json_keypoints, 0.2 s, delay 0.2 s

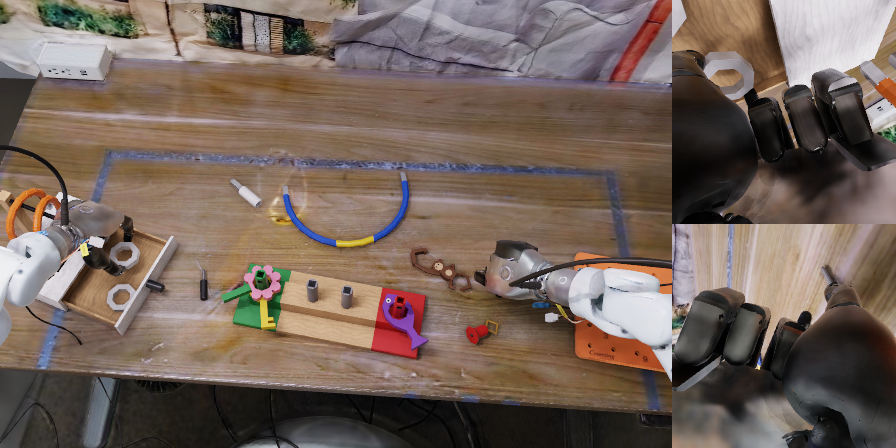R 533 -296 54, 46 -20 -87, -40 -92 0, 27, tips -1 -143 243, -1 -180 244, 9 -146 145, 33 -145 138, 48 -147 128. L 527 399 54, -1 1 -100, 100 6 0, 48, tips -41 141 234, -40 200 233, -13 155 133, 7 158 128, 24 168 121. Camera -8 -32 1105, 51 4 -86, 8 -100 0
{"right": {"points": [478.8, -272.3, 158.5, 542.8, -274.1, 54.2, 524.0, -317.5, 54.2], "thumb": [-0.6, -142.9, 243.1], "index": [-0.9, -180.3, 243.6], "middle": [9.0, -145.7, 144.6], "ring": [32.9, -145.4, 137.7], "little": [48.2, -147.3, 128.2]}, "left": {"points": [527.4, 397.2, 173.9, 560.9, 400.9, 53.8, 492.6, 396.5, 54.1], "thumb": [-41.1, 140.5, 233.6], "index": [-40.1, 199.9, 233.3], "middle": [-13.0, 155.2, 133.2], "ring": [7.2, 158.4, 128.1], "little": [23.7, 168.3, 120.8]}}

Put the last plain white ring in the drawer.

{"right": {"points": [478.7, -272.3, 158.2, 543.2, -273.4, 54.1, 523.7, -318.4, 54.0], "thumb": [-0.4, -143.2, 243.0], "index": [-0.7, -179.7, 243.4]}, "left": {"points": [528.7, 401.3, 154.8, 538.0, 402.5, 34.7, 518.1, 401.1, 34.8], "middle": [-12.9, 155.2, 133.3]}}
